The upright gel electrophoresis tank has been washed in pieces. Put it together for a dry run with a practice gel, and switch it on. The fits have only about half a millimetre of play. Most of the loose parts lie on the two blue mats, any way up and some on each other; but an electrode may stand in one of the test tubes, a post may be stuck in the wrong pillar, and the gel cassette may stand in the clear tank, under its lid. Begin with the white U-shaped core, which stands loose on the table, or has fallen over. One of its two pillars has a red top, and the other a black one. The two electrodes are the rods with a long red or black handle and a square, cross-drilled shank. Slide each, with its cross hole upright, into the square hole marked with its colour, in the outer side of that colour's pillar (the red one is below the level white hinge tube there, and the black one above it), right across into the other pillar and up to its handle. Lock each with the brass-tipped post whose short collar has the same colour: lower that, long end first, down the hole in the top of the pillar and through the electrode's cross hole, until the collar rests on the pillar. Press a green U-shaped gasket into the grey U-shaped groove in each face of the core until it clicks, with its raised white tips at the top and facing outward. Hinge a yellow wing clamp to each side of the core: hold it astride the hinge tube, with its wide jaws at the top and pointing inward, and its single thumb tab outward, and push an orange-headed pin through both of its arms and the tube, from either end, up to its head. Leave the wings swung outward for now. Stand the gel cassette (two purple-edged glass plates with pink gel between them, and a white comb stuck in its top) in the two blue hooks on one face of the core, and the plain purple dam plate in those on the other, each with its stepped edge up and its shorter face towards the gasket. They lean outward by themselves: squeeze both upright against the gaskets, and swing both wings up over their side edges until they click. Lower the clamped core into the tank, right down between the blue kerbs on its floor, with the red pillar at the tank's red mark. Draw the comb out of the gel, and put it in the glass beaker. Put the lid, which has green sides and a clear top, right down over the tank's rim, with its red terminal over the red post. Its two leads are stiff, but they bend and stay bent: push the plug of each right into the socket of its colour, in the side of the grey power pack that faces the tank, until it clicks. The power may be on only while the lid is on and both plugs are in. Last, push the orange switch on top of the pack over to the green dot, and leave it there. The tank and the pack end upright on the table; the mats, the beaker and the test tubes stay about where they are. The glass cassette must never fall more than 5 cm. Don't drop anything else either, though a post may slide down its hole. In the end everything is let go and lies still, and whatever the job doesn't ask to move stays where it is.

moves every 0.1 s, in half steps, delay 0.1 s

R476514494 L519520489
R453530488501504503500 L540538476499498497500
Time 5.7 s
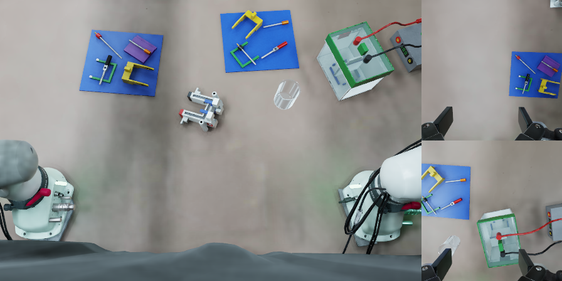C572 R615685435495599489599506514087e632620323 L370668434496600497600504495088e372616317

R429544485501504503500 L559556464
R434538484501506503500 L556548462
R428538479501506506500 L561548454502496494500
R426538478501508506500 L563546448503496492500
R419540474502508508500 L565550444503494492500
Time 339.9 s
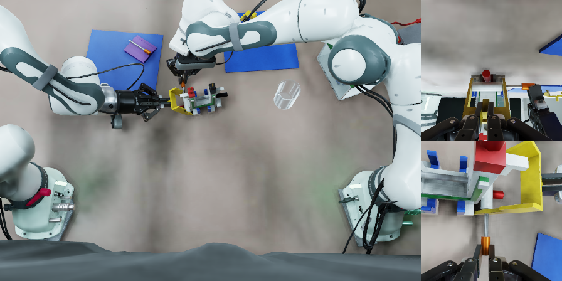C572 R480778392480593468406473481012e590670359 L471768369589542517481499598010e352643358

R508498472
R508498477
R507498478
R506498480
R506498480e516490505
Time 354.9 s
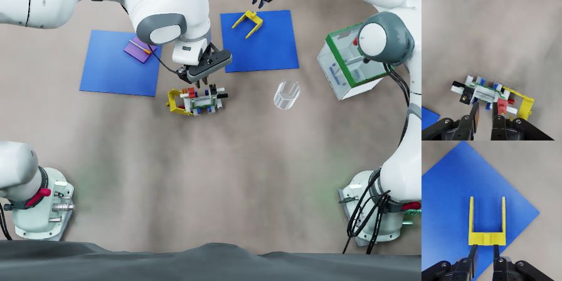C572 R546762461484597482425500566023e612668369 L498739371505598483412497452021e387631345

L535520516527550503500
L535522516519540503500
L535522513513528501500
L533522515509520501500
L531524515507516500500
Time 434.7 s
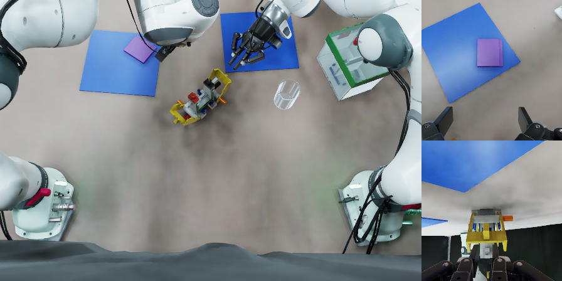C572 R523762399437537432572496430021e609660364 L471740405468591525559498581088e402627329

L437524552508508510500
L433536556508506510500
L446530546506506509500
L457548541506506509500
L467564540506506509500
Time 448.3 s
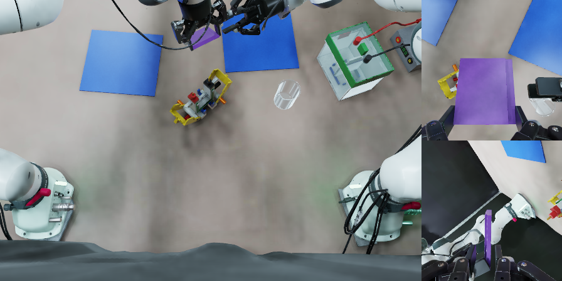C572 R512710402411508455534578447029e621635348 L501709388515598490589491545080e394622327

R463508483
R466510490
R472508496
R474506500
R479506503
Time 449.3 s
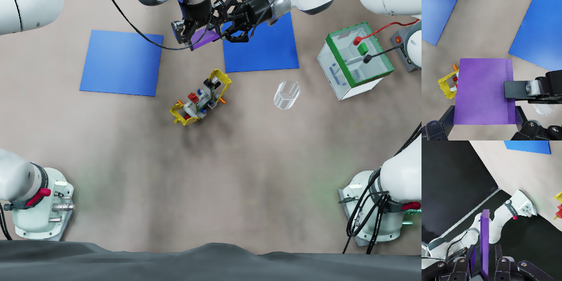C572 R504711396412507453535577447029e618636348 L501709388515598490589491545080e394622327

R488504507
R492504509
R493504510
R493504510
R494504506
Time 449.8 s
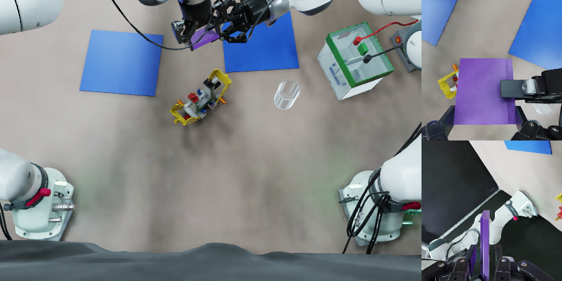C572 R503711396412507454535577446029e618636348 L501709388515598490589491545080e394622327

R496504502
hold
hold
hold
hold
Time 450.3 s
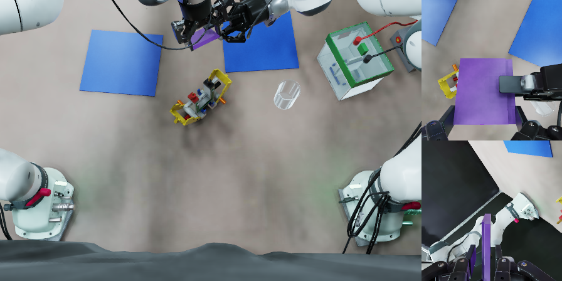C572 R502712397411508455534577446029e618636348 L501709388515598490589491545080e394622327

R501500498500500500471
R501500498500500500471
R501500498500500500471
R501500498500500500485
R503500499500500500488
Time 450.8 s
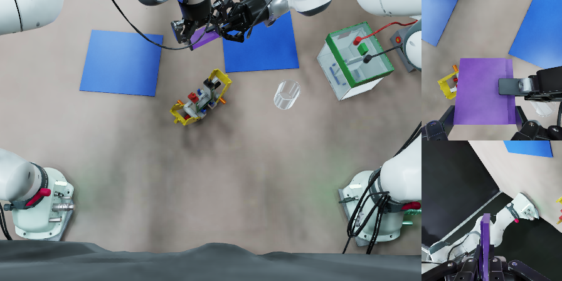C572 R502712397411508455534577446011e618636348 L501709389515598490589491545080e394622327

R503500499500500500488
R503500499500500500488
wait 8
L498500499500500500514
L498500499500502500508
L498500499500502500508
L498500499500502500507
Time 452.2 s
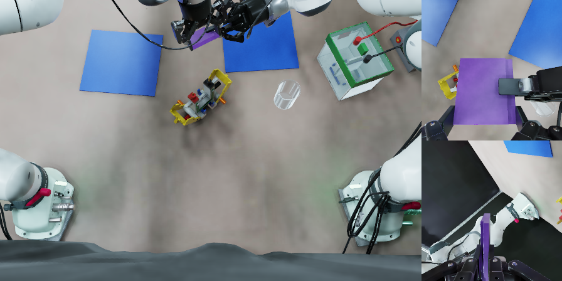C572 R502712397411508455534577446011e618636348 L501709388515598491589491545084e394622327

hold
R499494502 L500504500
R497494501 L500506500
R497494501 L502504501
R497494501
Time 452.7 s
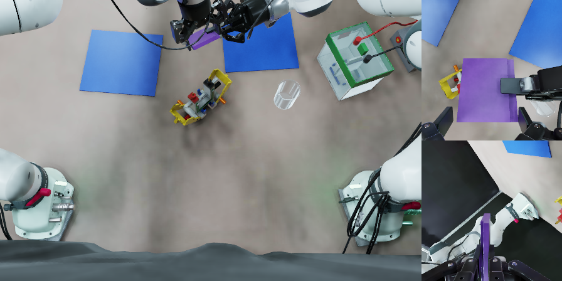C572 R502713397411508455534577446011e618636348 L500709388515599491589491545088e394622326

R497494501
R497494501
R497494501
R498496499
hold
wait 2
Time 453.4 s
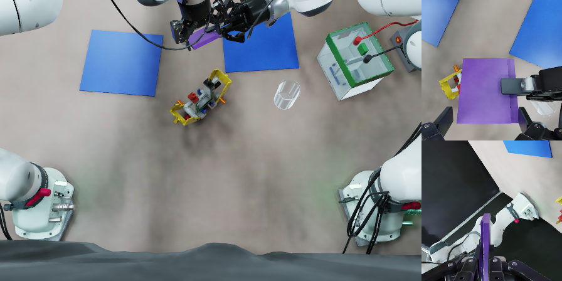C572 R502712397411508455534577446011e618635348 L500709388514599491589491545088e394622326

hold
hold
hold
hold
hold
hold
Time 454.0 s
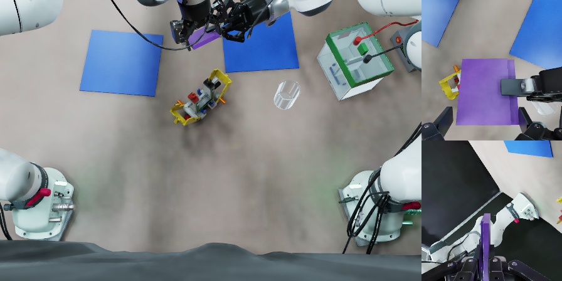C572 R502712397411508455534577446011e618635347 L500709388514599491589491544088e394622326

hold
hold
hold
hold
hold
hold
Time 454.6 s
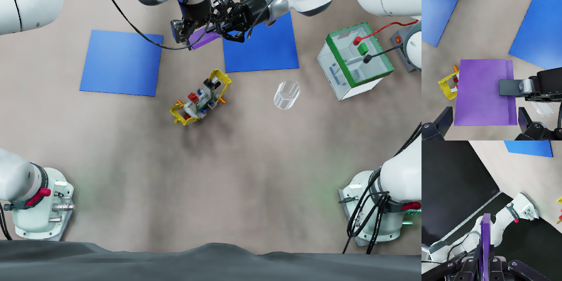C572 R502712397411508455534577446011e618635347 L501709389515598490589491544088e394622327

hold
L494468501
L490434505
L460428507503506502500
L432432506507510504500
L429452499508510505500
L414476492509514508500
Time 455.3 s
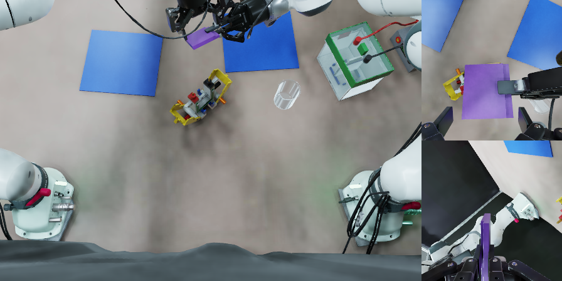C572 R502712397411508455534577446011e618635347 L497701392514599492591491541088e392621325

L405498484509516508500
L390514482510518511500
L410514480507512507500
L408514481507512507500
L407512482508514505500
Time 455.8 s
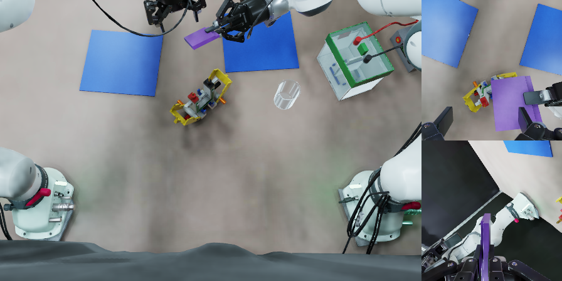C572 R502712397411508455534577446011e618635347 L483700394508600496595494530088e388618318

L397514486508518505500
L417510484506512502500
L412510486506510502500
L407512485506512502500
L397514486506516502500
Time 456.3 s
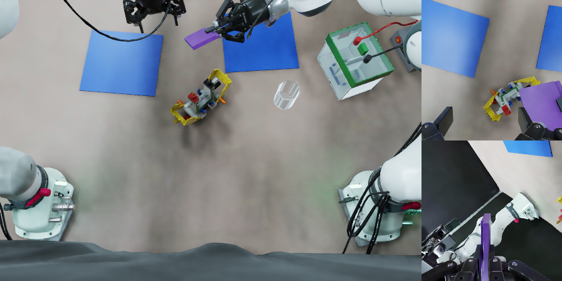C572 R502712397411508455534577446011e618635348 L469702394502600498598498519088e385616310

L419510486506510499500
L414510485506510499500
L412510486504512500500
L399514487504516500500
L420510487504510498500
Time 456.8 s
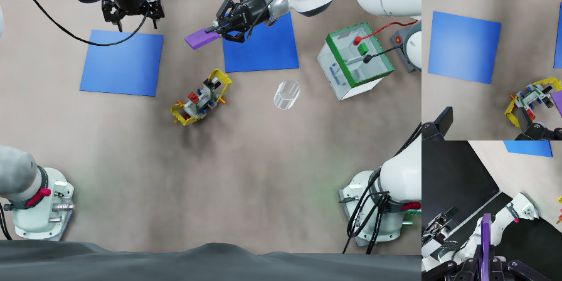C572 R502712397411508455534577446011e618635348 L454705395498600500600501508088e382615302

L418512487504510498500
L414512485504512498500
L403514485504516498500
L422510485502510497500
L419510486503510495500e478502438
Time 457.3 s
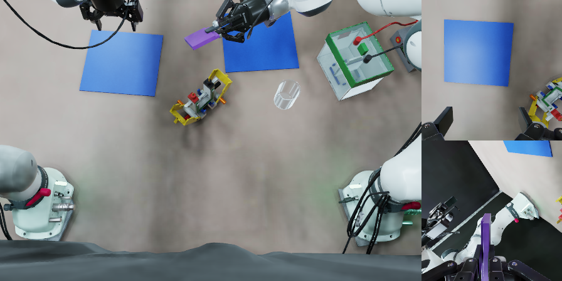C572 R502712397411508455534577446011e618635348 L439707397496600501600504497088e380614296

L416510486503512495500
L407514485503516495500
L428510482503512495500
L427510481503512495500
L424510482503514495500
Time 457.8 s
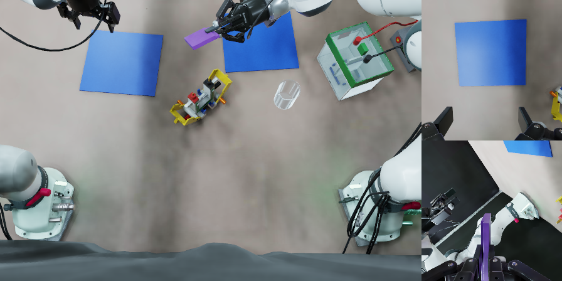C572 R502712397411508455534577446011e618635348 L424709398496600500599504488088e378614291

L412514486503518495500
L430510486503512495500
L429510485503512495500
L430510486502512497500
L430510486502512497500
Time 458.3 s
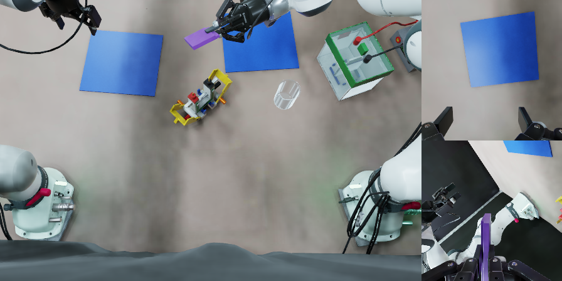C572 R502712397411508455534577446011e618635348 L412712398498600499597502478088e375615288

L437508488504510498500
L443506489506508499500
L450504489506508499500
L454504487506506499500
L458504487506506499500
